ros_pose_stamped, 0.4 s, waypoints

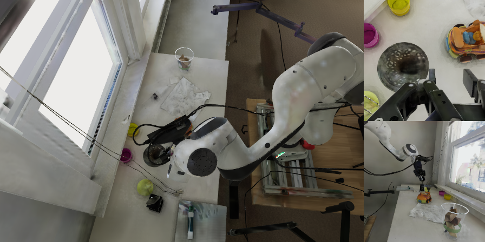R 520 168 150, 27 -43 -86, -82 -57 3, 43. Camera 464 476 974, 3 -45 -89, -100 -6 -1
pose: {position: {x: 0.5203, y: 0.1679, z: 0.1504}, orientation: {x: 0.857, y: -0.444, z: 0.225, w: 0.134}}
gripper: {position: 0.0431}

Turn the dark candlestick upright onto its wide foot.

pose: {position: {x: 0.5299, y: 0.2240, z: 0.0993}, orientation: {x: 0.838, y: -0.291, z: 0.436, w: 0.153}}
gripper: {position: 0.0436}
